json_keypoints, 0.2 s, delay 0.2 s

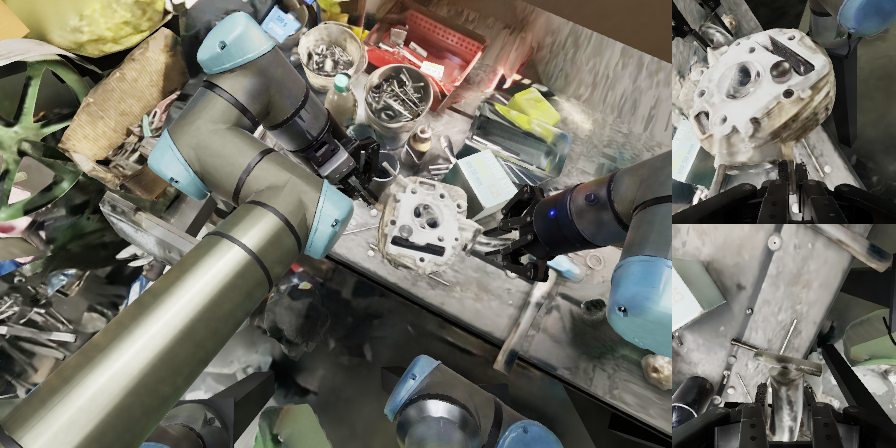R 316 -255 253, 3 25 -97, -99 14 1, 30. L 409 -66 235, -28 -55 -78, -56 76 -34, 8. Camera 194 15 815, 28 -4 -96, -4 -100 3
{"right": {"points": [312.9, -285.8, 368.7, 341.1, -259.1, 252.4, 291.7, -251.9, 252.8]}, "left": {"points": [442.8, 0.7, 329.4, 400.9, -54.9, 230.7, 416.5, -76.2, 240.0]}}

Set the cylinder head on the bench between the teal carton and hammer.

{"right": {"points": [304.7, -394.7, 345.2, 315.9, -365.1, 229.1, 295.9, -363.7, 229.2]}, "left": {"points": [411.0, -99.0, 303.5, 376.0, -160.5, 206.1, 388.4, -175.1, 212.9]}}
